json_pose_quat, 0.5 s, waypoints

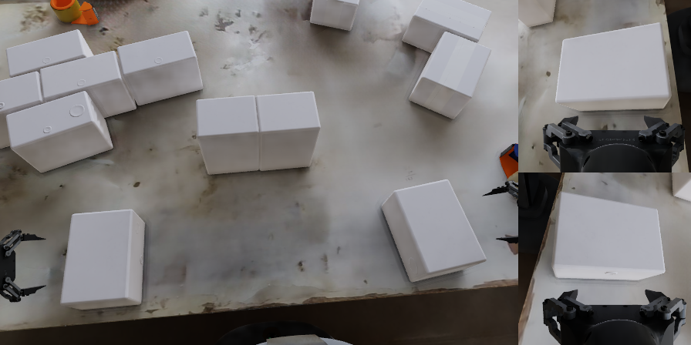R 330 -529 137, 19 41 -89, 96 13 27, 102. L 308 517 137, 25 -40 -88, -96 -2 -26, 102. Camera 94 46 996, 42 -3 -91, -8 -100 0
{"right": {"position": [0.330, -0.529, 0.137], "rotation": [0.057, -0.620, -0.750, -0.224], "gripper": 0.102}, "left": {"position": [0.308, 0.517, 0.137], "rotation": [0.052, 0.672, -0.698, 0.239], "gripper": 0.102}}

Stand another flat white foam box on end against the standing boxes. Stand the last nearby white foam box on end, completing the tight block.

{"right": {"position": [0.328, -0.519, 0.104], "rotation": [0.059, -0.620, -0.750, -0.222]}, "left": {"position": [0.308, 0.508, 0.105], "rotation": [0.055, 0.672, -0.699, 0.238]}}
